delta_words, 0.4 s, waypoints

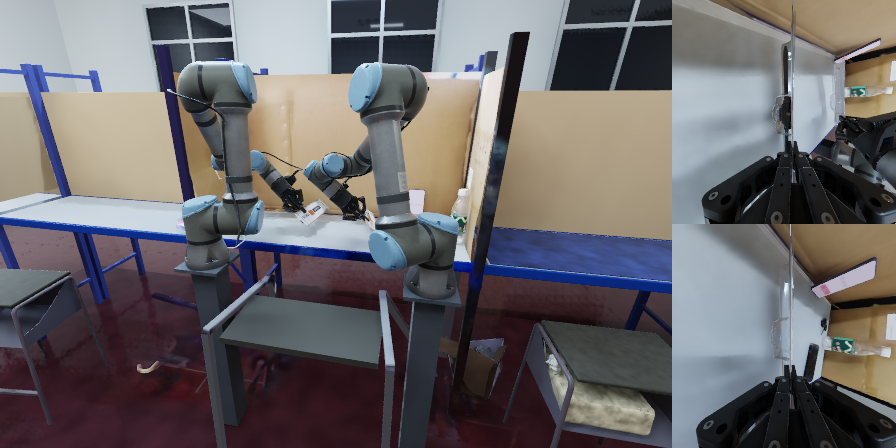R 127 456 1238, 74 68 1, 68 -74 2, 4. L -144 457 1345, 68 68 -26, 63 -73 -25, 4. Camera 731, 0 36 93, 100 0 0

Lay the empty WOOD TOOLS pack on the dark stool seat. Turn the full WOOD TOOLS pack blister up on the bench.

R right 31 up 85 near 86 tipaway 6 cw 25 tipleft 7 close 4 L left 13 up 15 near 12 tipaway 9 tipleft 23 close 4
